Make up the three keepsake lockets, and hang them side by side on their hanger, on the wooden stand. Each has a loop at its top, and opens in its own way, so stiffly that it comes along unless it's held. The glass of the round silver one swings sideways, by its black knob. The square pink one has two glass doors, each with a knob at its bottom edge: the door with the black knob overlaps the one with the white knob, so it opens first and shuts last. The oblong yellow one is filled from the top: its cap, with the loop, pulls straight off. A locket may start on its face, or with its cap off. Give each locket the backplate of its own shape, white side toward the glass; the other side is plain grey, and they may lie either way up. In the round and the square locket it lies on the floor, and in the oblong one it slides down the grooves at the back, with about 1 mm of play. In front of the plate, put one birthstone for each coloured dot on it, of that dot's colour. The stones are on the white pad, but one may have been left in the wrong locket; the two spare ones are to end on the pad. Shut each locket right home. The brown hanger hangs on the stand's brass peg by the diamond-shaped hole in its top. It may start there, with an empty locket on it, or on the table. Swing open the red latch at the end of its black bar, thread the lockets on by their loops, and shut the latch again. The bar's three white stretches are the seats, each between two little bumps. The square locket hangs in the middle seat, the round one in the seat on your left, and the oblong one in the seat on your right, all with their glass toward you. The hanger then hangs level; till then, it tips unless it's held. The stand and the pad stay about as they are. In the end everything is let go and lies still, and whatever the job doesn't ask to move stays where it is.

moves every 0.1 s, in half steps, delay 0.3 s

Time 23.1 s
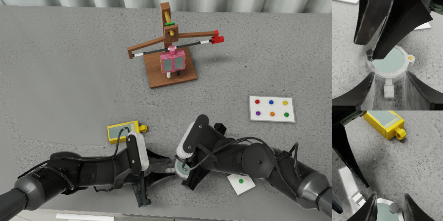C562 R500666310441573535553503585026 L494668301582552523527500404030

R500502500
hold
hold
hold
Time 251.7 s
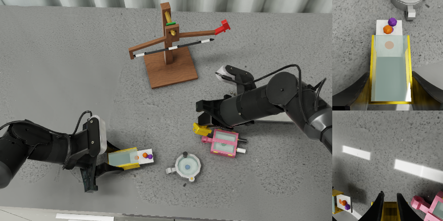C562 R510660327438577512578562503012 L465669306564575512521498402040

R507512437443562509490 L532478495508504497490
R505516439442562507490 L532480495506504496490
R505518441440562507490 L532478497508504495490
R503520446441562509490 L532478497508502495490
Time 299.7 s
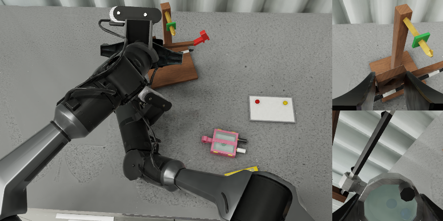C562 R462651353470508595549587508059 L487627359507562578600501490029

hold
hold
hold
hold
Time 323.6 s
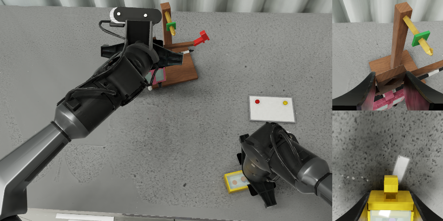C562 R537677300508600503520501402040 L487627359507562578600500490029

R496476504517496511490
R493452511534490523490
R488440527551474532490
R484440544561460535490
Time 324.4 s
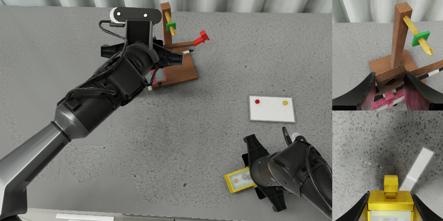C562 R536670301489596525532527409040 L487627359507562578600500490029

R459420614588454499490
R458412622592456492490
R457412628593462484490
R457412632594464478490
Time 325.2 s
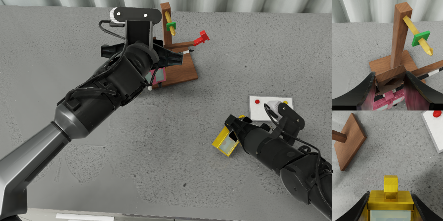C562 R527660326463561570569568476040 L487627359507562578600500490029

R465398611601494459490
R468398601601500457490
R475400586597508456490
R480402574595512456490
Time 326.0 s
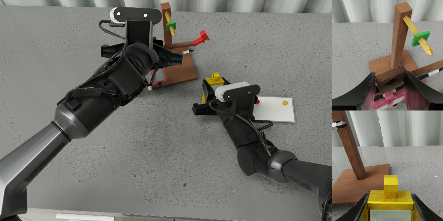C562 R518661356471520593595516526040 L487627359507562578600500490029

R471392533539502511490
R465394513535502513490
R474396504533502511490
R484396503533502511490
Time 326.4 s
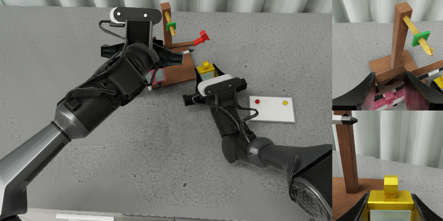C562 R514662366474511596597500526040 L487627359507562578600500490029

R492396505533502513490
R501398508531502513490
R499398506531502513490
R499396506533502513490
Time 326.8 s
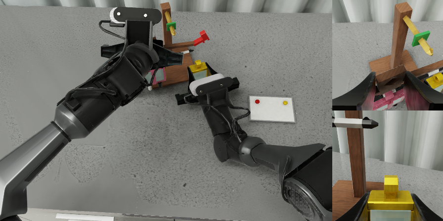C562 R510662366474510596596499527040 L487627359507562578600500490029

R500406504529502512490
R502422500525502510490
R502450498517502507490
R502476498510500503490
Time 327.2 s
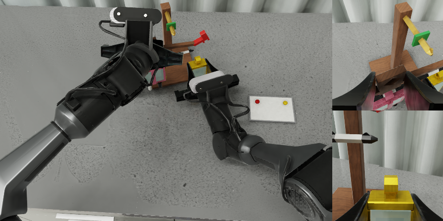C562 R509657367474505596597500526040 L487627359507562578600500490029

R500492498
hold
hold
R498504500
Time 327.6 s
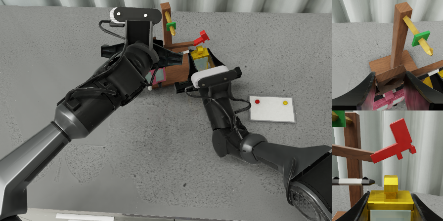C562 R510649367475495597597501525040 L487627359507562578600500490029

hold
hold
hold
hold
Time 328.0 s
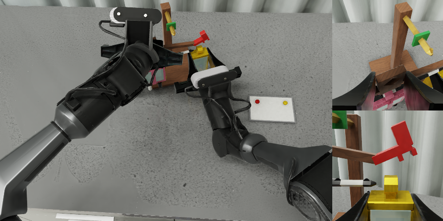C562 R509649367475495597597501525040 L487627359507562578600500490029

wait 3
R496506500492502499490
R492508499486502497490
R486506499486500497490
R484500497490500499490
R480496496
R480494496
R475494494
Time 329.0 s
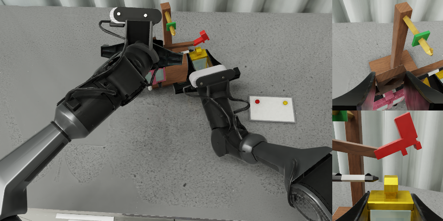C562 R509650367475500597597501525040 L487627359507562578600500490029

R469494493
R467498493
R471500494
R480504498
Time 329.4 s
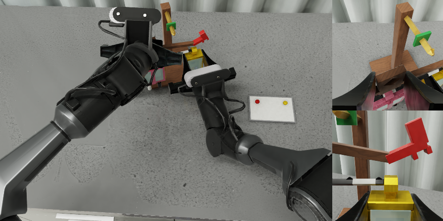C562 R506649366475500597597502525040 L487627359507562578600500491029

R488506499
R492506501
R492506501
R494506501
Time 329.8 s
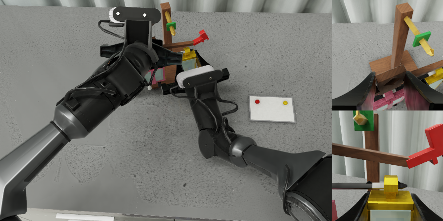C562 R502648365475500597597502525040 L487627359507562578600500491029

R494506501
R496506500
R496506500
R498506500
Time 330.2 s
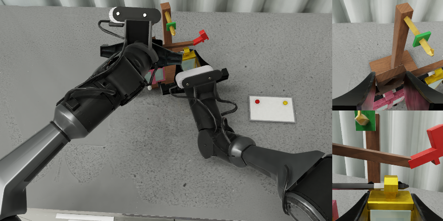C562 R502648365475500597597502525040 L487627359507562578600500491029

R498504500
R500502500
hold
hold
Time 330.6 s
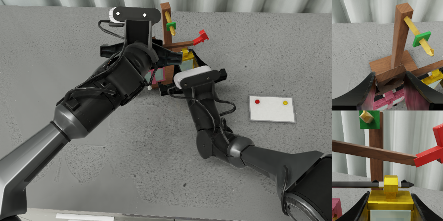C562 R501649365475501597597501525040 L487627359507562578600500491029

hold
R500502502
R500506502
R500506500
R500506500
R500504500
R500504500
R500504500
R502504500
R500504500
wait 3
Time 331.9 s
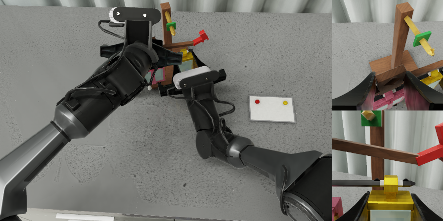C562 R500649365475501597597501525040 L487627359507562578600500491029

hold
R500502500500500500516
R502502500500500500516
R500502500500500500514
hold
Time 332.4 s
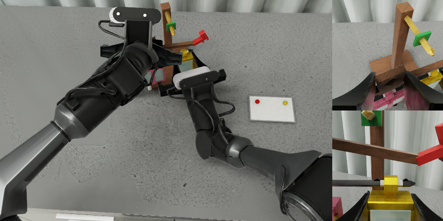C562 R500649365475501597597501525041 L487628359507562578600500491029

hold
hold
hold
hold
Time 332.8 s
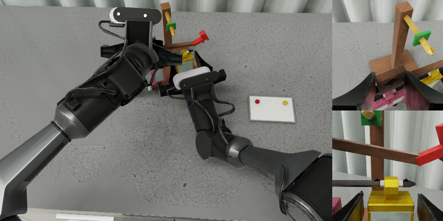C562 R501649365475501597597501525055 L487628359507562578600501491029

hold
R505502484
R509504465
R512502451
R513494445
R520482446497500516460
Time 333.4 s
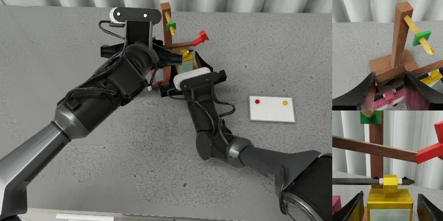C562 R501650364475502597597501525055 L487628359507562578600501491029

R526478450494502529460
R532466457488500551460
R539456463483500566480
R540450471480500574500
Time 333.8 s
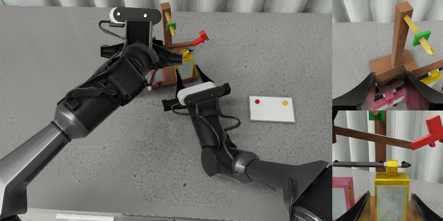C562 R503650356474502596596504526031 L487628359507562578600501491029

R538452479478498576500
R537458489476498574500
R536462497474496574500
R529464506474496572500
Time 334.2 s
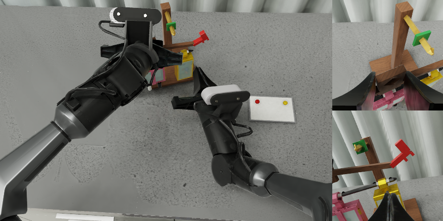C562 R507640350474498597589539524000 L487628359507562578600501491029

R523466512474496574500
R516466521476496574500
R512468527476494574500
R505476534478494572500
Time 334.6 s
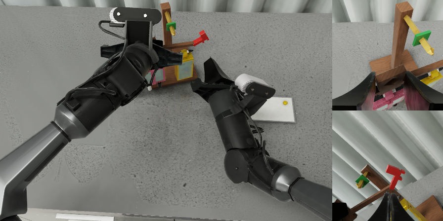C562 R513630349475498597563576518000 L487628359507562578600501491029

R497482538478494570500
R491494535481494558500
R487508535482494546500
R488522525484496525500
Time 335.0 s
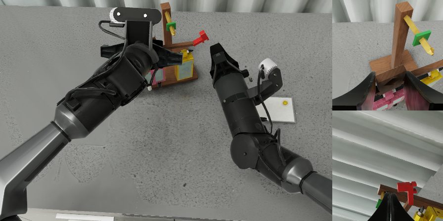C562 R515623352476497597529595510000 L487628359507562578600501491029

R489524515489496509500
R491520509492498499500
R493518507494498495500
R493518507494498495500
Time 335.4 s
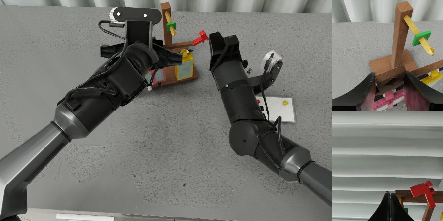C562 R515619357476496597497600503000 L487628359507562578600501491029

R493520507493498493500
R494516504496498494500
R496510504
hold
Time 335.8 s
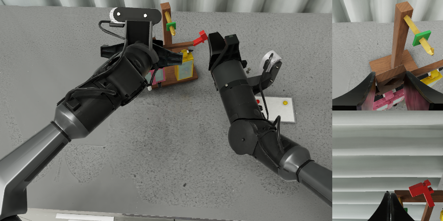C562 R515620357476497597496600502000 L487628359507562578600501491029

hold
hold
hold
R496498518502498498500
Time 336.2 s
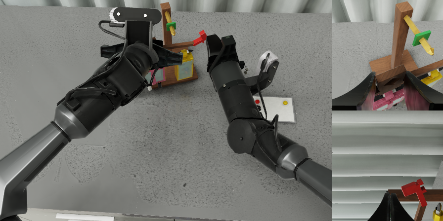C562 R514622358475499597498600500000 L487628359507562578600501491029

R489498535502496498500
R484500550500494498500
R482502552500492500500
R488506543500494500500
R493508533
